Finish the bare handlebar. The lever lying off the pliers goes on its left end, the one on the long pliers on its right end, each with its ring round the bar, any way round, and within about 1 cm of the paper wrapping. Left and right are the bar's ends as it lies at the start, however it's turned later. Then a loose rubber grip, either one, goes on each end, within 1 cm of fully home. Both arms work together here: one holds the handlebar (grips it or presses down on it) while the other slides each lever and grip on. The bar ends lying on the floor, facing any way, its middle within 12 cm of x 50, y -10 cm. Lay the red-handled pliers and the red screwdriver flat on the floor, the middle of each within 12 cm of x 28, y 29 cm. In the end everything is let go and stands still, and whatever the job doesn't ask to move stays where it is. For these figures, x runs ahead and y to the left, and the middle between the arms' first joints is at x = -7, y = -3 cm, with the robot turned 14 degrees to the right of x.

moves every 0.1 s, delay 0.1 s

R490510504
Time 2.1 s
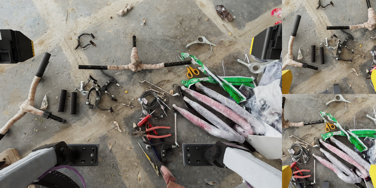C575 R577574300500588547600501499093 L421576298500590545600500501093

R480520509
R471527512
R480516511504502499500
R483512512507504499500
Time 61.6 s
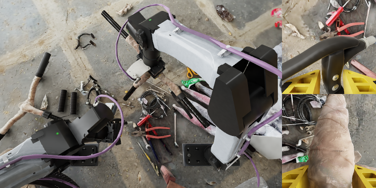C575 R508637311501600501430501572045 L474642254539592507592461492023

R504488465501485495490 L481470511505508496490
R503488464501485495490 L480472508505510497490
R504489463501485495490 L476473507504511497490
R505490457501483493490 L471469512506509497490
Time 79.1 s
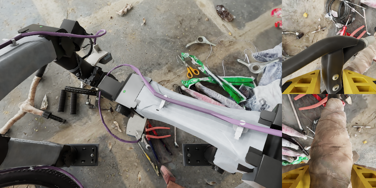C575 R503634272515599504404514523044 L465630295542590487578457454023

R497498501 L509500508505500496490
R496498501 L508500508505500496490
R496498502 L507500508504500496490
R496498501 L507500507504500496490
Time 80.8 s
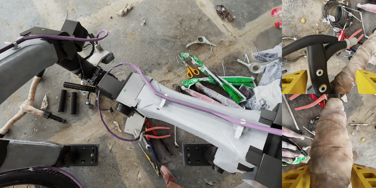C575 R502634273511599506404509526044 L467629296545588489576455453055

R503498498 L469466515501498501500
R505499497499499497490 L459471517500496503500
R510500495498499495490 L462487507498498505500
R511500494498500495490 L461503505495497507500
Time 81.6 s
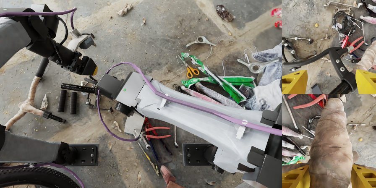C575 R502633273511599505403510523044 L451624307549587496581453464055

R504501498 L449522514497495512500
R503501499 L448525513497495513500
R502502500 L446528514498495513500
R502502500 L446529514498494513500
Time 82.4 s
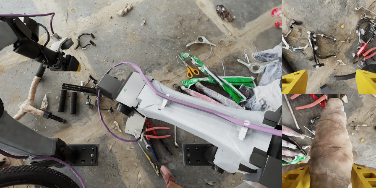C575 R502633273512599505403510524044 L429638314544590501589457482055

R502502500 L450540495496494513500
R502502500 L454540491495494513500
R502502500 L458544482494494512500
L461545478493493512500
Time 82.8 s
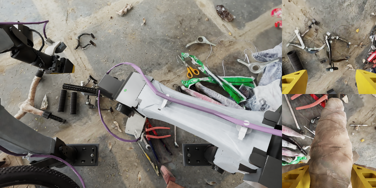C575 R502633272512599505403511524044 L419647314540592504591461489055

L463544475493493512500
L464544473493492513493
L465544471494492513493
L468543470494492512500
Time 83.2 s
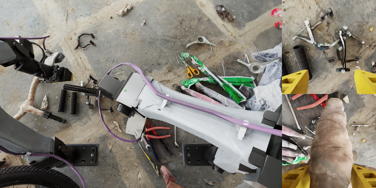C575 R503633272512599505403511524044 L414658308536593505593464497049

L471534476494493511500
L473530479494494511500
L474527481494495511500
L476526479493495510500
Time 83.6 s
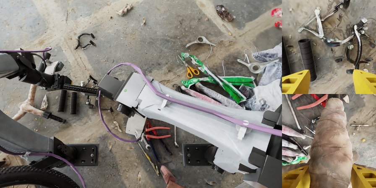C575 R503633272513599505403511524044 L411665303533594507594467502049

L477525477492495510500
L479522479492495509500
L480520480492496509500
L481519481492496508500
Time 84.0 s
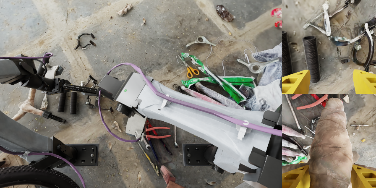C575 R503633272513599505403511524044 L409669301531595508595468506049

L481518480492496508500
L482517479492496508500
L482517478492497508500
L483515480491497508500
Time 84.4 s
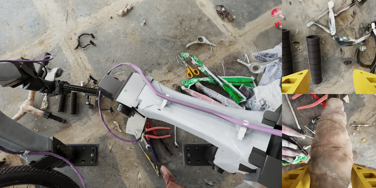C575 R503633272513599505403511524044 L408672299530595509595470508049

L484513482491498507500
L485511484491498507500
L486511484492498507500
L485510484492498507500
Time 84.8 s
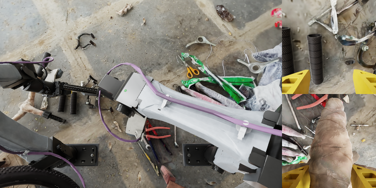C575 R503633272513599505403511524044 L407673299529595509595470508049

L486510484492498507500
L487509484492499506500
L491506487493500505500
L494504491495500504500
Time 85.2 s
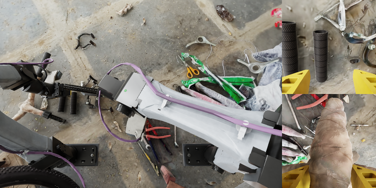C575 R503633273512599505403511524044 L405675296526597505596474511049

L497501494497500502500
L499500496
L501500497
L502499498
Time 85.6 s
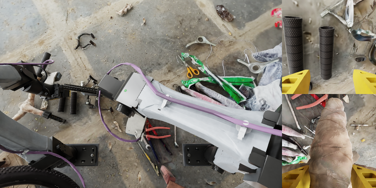C575 R502633273512599505403511524044 L403675296523597504597477511049

L502499498
L502499498
L502499498
hold
hold
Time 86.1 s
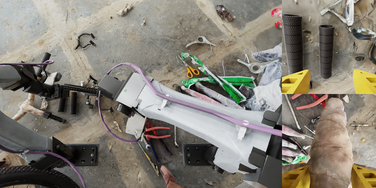C575 R502633273512599505403511524044 L404675295523597503596476512049

hold
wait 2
L500515502500503500500
L499529504500505500500
L499533506501505500500
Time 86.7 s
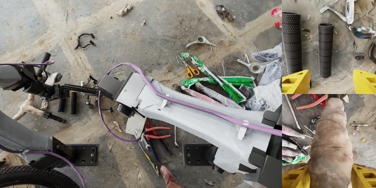C575 R502633273512599505403511524044 L405680292527596497596474513049

L497532512504505502500
L493525520508505504500
L492521523509505505500
L493519521508504505500
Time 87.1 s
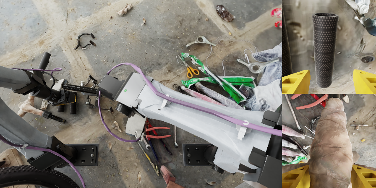C575 R502633273512599505403511524044 L406689290528596495595473513048

L494516521508504505500
L495514520508504504500
L496512519507504504500
L496511517507503504500
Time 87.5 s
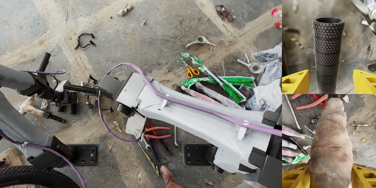C575 R502633273512599505403511524044 L407692291527596497596474512049

L497510517507503504500
L498510515506503503500
L499511513505503503500
L499509512505503503500
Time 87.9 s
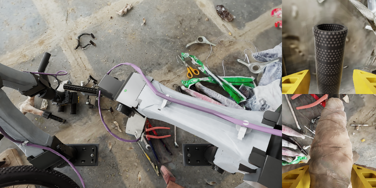C575 R502633273512599505403511524044 L407694291526597498596474511048

L498508512505502503500
L496507513505501503500
L495507513505501503500
L495506513506501503500
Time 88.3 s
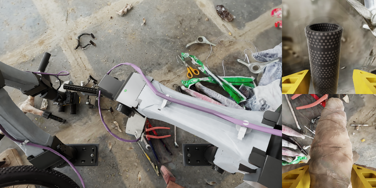C575 R502633273512599505403511524044 L408695291527596497596474510048

L494506513506501503500
L494505512505501503500
L495505512505501503500
L495505512505501503500
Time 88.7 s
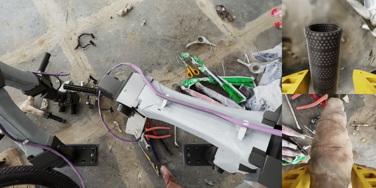C575 R502633273512599505403511524044 L408695291527596497596474510048

L495505512505501503460
L495505512505501503460
L496503510504501503470
L495502509503501502471
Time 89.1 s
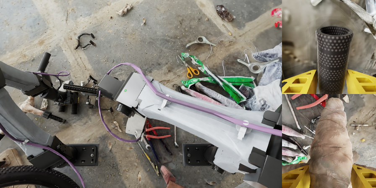C575 R502633273512599505403511524044 L408696292526597498596474509031

L496502508503501502471
L492485507503501502490
L488468507503501502490
L485453506503504503490
L483440505503508504490
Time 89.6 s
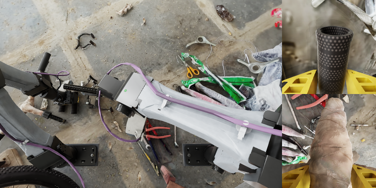C575 R502633273512599505403511524044 L406693294525597501597475508030

L486436498501515505490
L492439489498521505490
L496442483496525505490
L497442482496527506490
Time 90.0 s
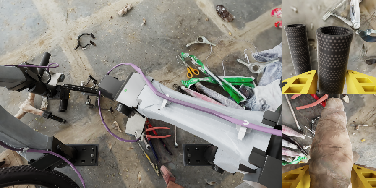C575 R502633273512599505403511524044 L402677296518598502598482494030

L496441483497529506490
L496440484497529507490
L497440484497530507490
L499440485497530507490
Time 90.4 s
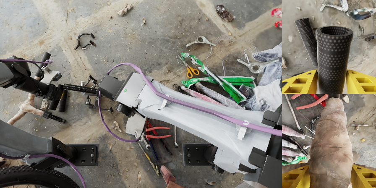C575 R502633273512599505403511524044 L399661293510599498594490468030

L502440485497530507490
L505440484497530507490
L509441483497530508490
L512441482497530508490
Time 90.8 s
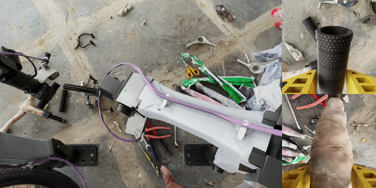C575 R502633273512599505403511524044 L401647291502600497583497444030

L515442481497529508490
L516442481497529508490
L518447480497527508490
L520451480497525507490
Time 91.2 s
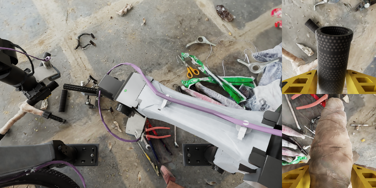C575 R502633273512599505403511524044 L405635290495600499567502426030

L519465480496518505490
L516476482496511504490
L513484484497506503490
L510486486498503502490
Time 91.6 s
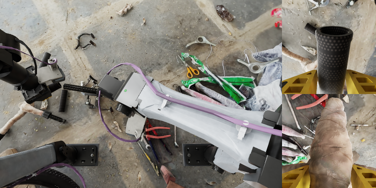C575 R502633273512599505403511524044 L411630288492600498556502417030

L509487486
L510489485
L511490484
L510491483
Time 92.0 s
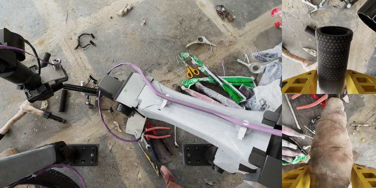C575 R502633273512599505403511524044 L414629288492600499554504416030

L506491483498499502490
L503491484498499502490
L502491484498499502490
L502491484498499502490
